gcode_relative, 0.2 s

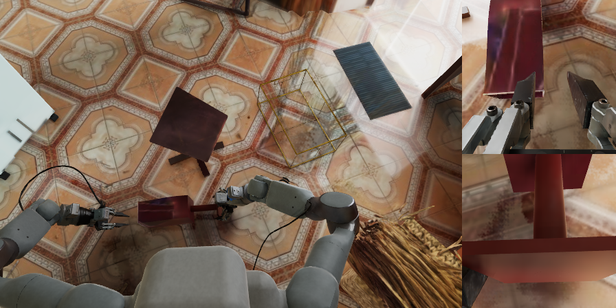R 400 7 85, -3 62 -78, 100 5 0, 97. L 332 348 203, 3 -76 -65, -100 -5 0, 31. Camera 40 -46 1511, 40 -2 -92, -3 -100 1

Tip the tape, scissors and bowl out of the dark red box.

T1 G91 G1 X0.1 Y4.5 Z28.4 A-5.4 B-0.2 C0.2 S56.0
T2 G91 G1 X0.6 Y1.5 Z1.9 A0.0 B-0.4 C0.1 S32.2
